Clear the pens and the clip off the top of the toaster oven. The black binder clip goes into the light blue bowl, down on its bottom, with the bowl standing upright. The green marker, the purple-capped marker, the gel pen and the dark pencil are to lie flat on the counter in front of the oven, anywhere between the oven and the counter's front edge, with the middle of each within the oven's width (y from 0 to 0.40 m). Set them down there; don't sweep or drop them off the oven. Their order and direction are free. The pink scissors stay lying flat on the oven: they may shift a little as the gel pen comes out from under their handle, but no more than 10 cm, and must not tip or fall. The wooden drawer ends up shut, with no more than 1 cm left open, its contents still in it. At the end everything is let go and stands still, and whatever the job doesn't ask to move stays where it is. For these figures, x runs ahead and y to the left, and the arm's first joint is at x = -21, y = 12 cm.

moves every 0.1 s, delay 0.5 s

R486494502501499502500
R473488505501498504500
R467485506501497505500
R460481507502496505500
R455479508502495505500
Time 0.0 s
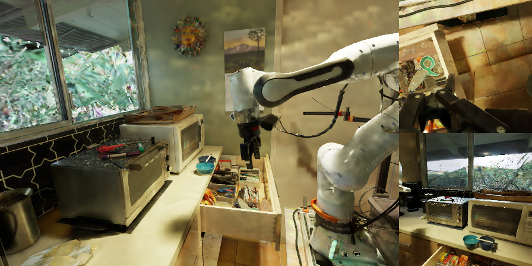C513 R550577427515599500446509416088e654499393

R451477509502494506500
R461482508502495504500
R460482508502495504500
R458481509502495504500
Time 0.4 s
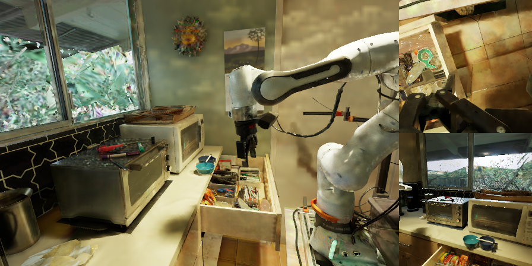C513 R545575428511599501446507416088e653498394

R453478510503494505500
R462481509503495504500
R461481509503495504500
R458480510503494505500
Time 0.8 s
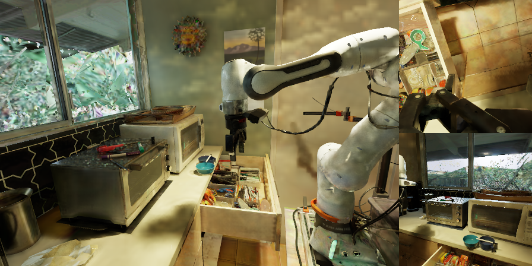C513 R534570429505600503448505415088e646495396

R453478511503494506500
R462482509503495504500
R460482509503495504500
R458481509503494505500
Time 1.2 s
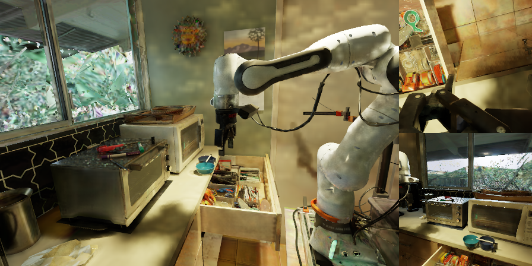C513 R523565431499600504450503413088e640493399

R452478510503494506500
R462481509503495504500
R460481509503495504500
R457480510503494505500
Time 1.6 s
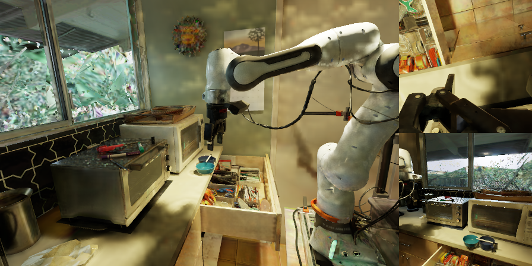C513 R513560433493600506453502412088e634491401

R452477510503494506500
R461482509503495505500
R459481509503495505500
R457480509503494505500
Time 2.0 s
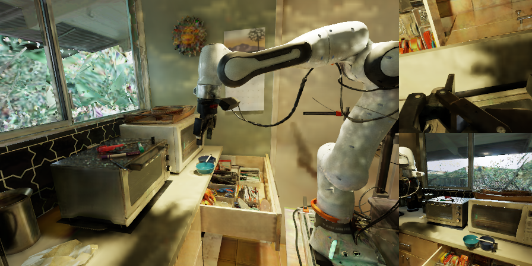C513 R502555435488599507456501410088e628490403

R452477510503494506500
R460481509503495504500
R459481509503495505500
R456480509503494505500
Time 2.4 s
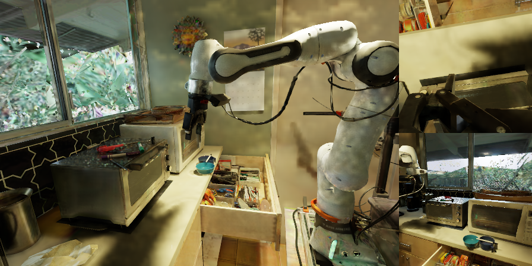C513 R492550437482598508459500409088e621489405

R451477510504494506500
R460481508503495505500
R458481509503495505500
R457481509503495505500
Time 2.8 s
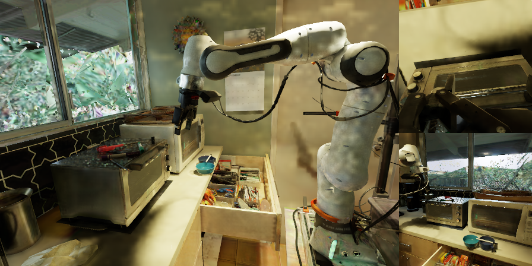C513 R481545439476597509462499408088e615489408

R456479509503494506500
R459481508503495505500
R463483508503495505500
R468485507503496504500
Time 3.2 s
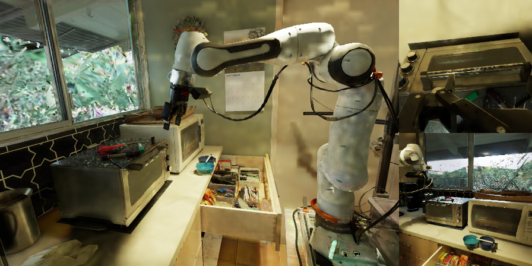C513 R471540440470595510465499406088e608489410

R472486506503496503500
R477487505503496503500
R480489505503497503500
R482490504502497502500
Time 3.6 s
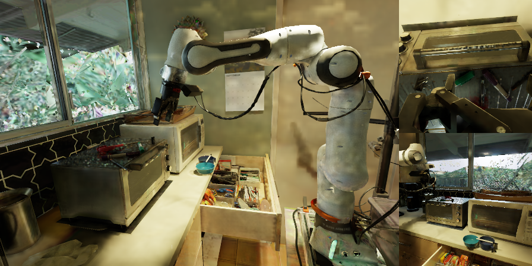C513 R461536442465593510468498405088e601490413

R484491504502497502500
R484491504502497502500
R484491504503497502500
R487492503502497502500
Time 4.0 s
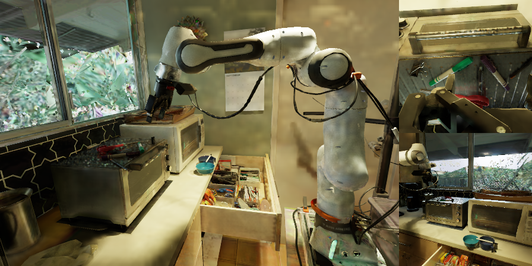C513 R454533443462592510469498405088e596492414

R489493503502497501500
R492495503502498501500
R493495502502498501500
R494496502
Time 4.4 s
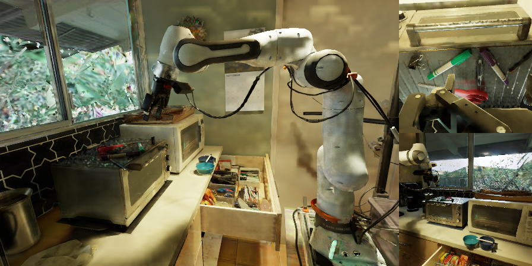C513 R451532444461591510470498405088e594492415

R495495502
R495496502
R496498501
R498499501
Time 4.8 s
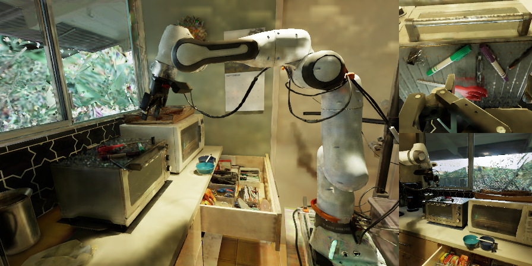C513 R450531444460591510471498404088e593493416

hold
hold
hold
hold
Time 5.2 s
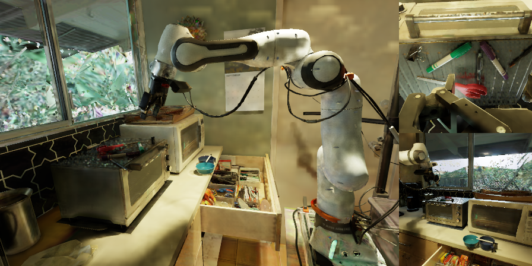C513 R449530444459591511472499404088e592493416

R497506505500507500460
R493512510500513500460
R488519514500521500460
R484523516500525501460
R482525516500528501464
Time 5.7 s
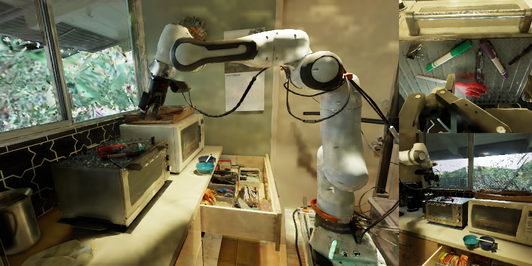C513 R448530445459590511473499404088e592493416

R481525517499529502473
R481524518499530502482
R481523519499530502492
R483523521500531501500
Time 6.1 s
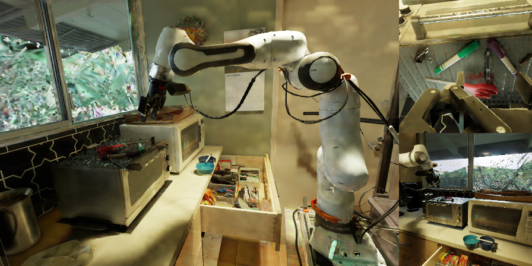C513 R447533448461590517462501408062e590494417

R485522520499530500500
R490515514499523500500
R491513512499520500500
R493510512500519500500
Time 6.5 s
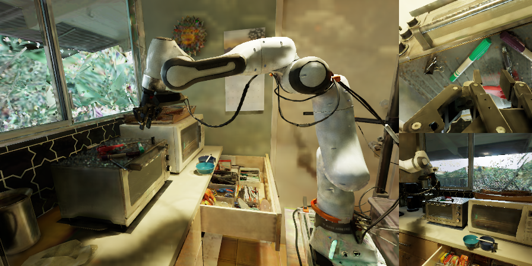C513 R442541453466590528439501421030e583497418

R495509511500519499500
R496509509500516499500
R496508508500514499500
R497507507500513499500
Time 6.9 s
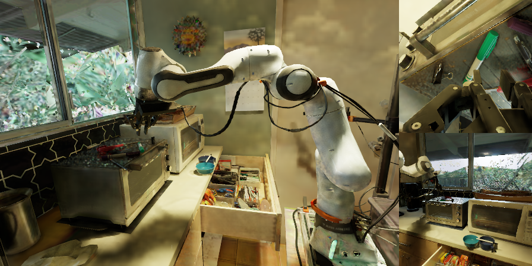C513 R437548458472589535421500438030e574502419

R498505507500512499500
R498505506500512499500
R499505506500512500500
R500504504500510500500
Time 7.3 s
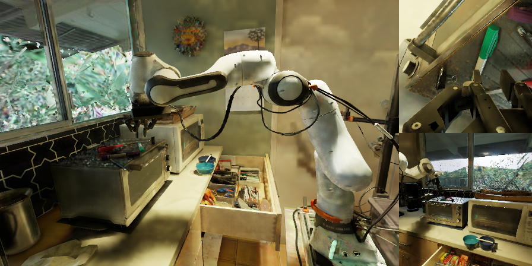C513 R434551461477589539413499450030e569506420

R502502503500507499500
R503500501500505499500
R505498501500504499500
R505498500500504499500
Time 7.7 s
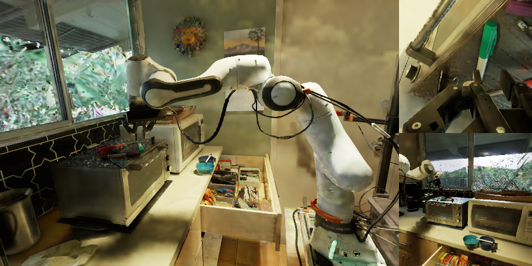C513 R433553463480589541409499458030e564509420

R506498500500504498500
R505499499500503499500
R502500499
hold
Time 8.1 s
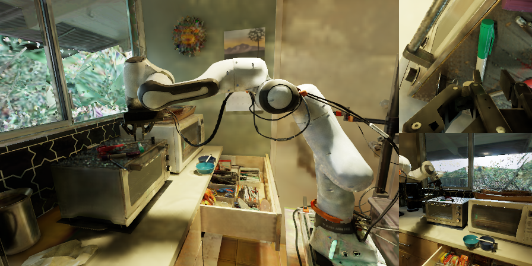C513 R432555464481589542408498462030e562511420

hold
hold
hold
hold
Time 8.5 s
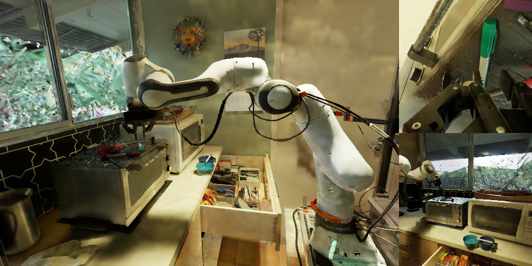C513 R433554464483589542407499464030e562512420

hold
R498509504
R497516507
R496522510
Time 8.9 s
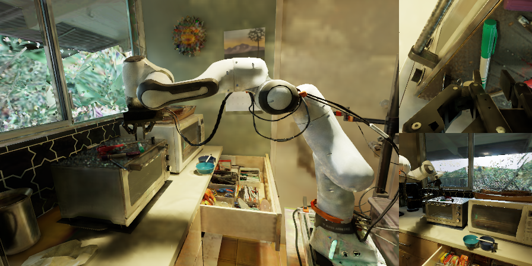C513 R433554464484589543406500465030e562512420

R495523510
R495517508
R496514507
R497511505
R497511505
R497511505
R497511505
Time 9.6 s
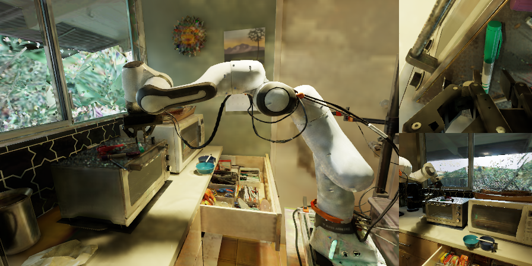C513 R432559466485589543406501466030e561513420

R497512505
R498510504
R498507503
R499505502
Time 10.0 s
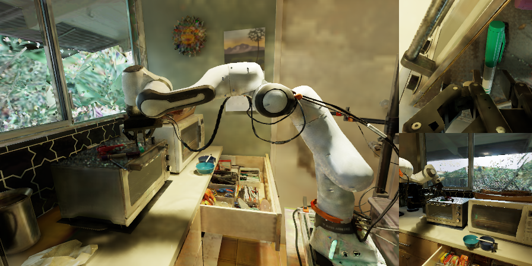C513 R432562468485589543406501466030e560514421

R499503502
R499503501
R499503501
R500502501
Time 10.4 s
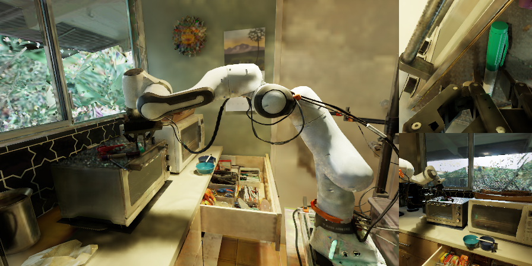C513 R431565469486589543406501466030e559515421

R502501500
R503501499
R504501498
R504501498
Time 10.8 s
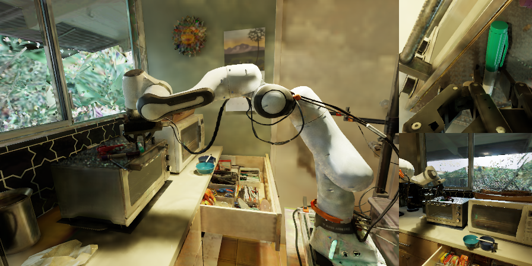C513 R430565469485589543406501465030e559515422

R503501498
R502501498
R501501498
hold
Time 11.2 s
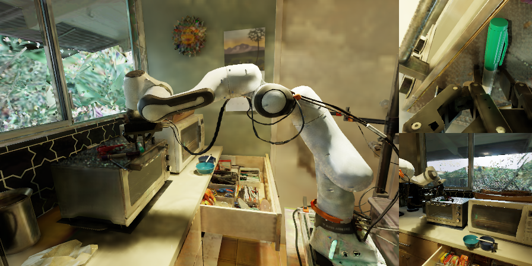C513 R430565470483589543406499465030e560514422

hold
hold
R500500499500500499469
R500500499500500499469
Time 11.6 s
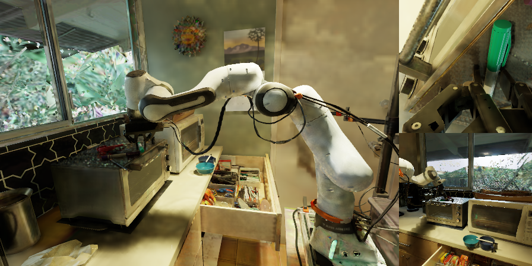C513 R431565470483589543406499465030e561513422

R500500499500500499471
R500500501500501499481
R506493502500501499488
R511485502500501499488
R518470500500501499488
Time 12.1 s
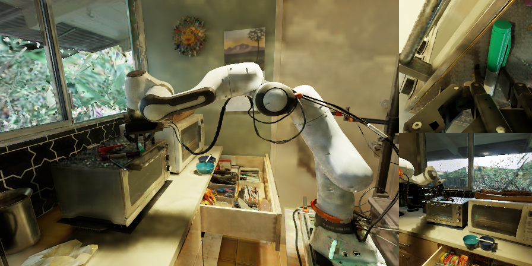C513 R431565469483589542407499465024e561513422

R523456498
R519460497
R513471497
R507485497
